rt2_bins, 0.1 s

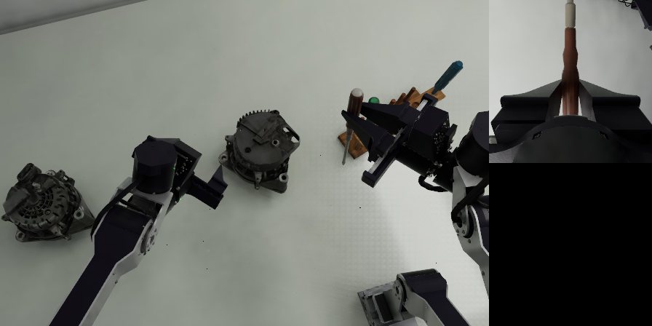R 290 -212 391, 81 56 -17, -57 82 1, 17. L 347 30 233, 58 -48 -65, 72 68 14, 88. Camera 55 22 967, 33 -9 -94, -27 -96 0

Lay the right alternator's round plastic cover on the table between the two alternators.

0 128 128 128 128 128 128 255 130 121 126 131 134 124 0
